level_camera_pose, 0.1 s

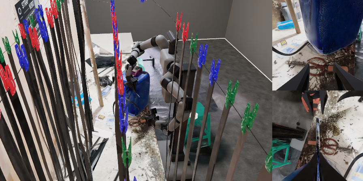R -7 1059 1539, 38 85 -36, -87 21 -44, 2. L 86 1228 1437, -50 16 85, 86 7 50, 37. Camera 1405, 0 56 83, 100 0 0
R498765635538585464413521456002 L522807609450516585586507550037

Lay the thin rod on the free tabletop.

R500771634532591473413518454000 L522806610447515583585506553037
